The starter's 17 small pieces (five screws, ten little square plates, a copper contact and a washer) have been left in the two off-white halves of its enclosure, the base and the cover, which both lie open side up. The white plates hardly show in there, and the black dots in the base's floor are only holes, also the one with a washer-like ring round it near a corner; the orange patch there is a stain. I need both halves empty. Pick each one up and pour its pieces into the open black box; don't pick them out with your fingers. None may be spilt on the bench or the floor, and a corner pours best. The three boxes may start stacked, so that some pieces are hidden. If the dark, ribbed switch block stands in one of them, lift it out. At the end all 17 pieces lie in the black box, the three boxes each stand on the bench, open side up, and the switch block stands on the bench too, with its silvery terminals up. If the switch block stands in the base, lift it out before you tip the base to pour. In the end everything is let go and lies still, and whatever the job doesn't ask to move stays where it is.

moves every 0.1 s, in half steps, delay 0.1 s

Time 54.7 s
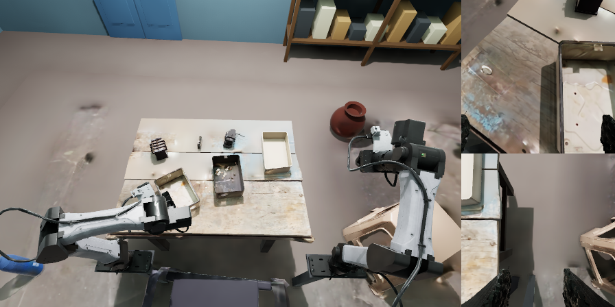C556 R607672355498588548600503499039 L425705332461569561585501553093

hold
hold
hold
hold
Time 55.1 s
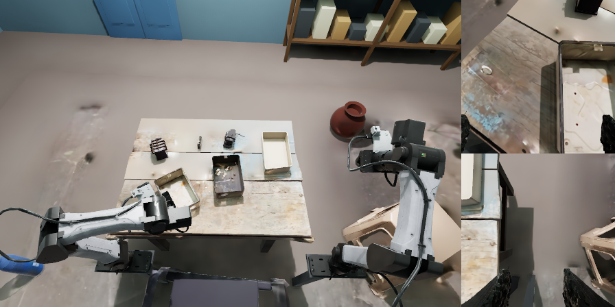C556 R607672355498588548600503499039 L425705332461569561585501553093

done
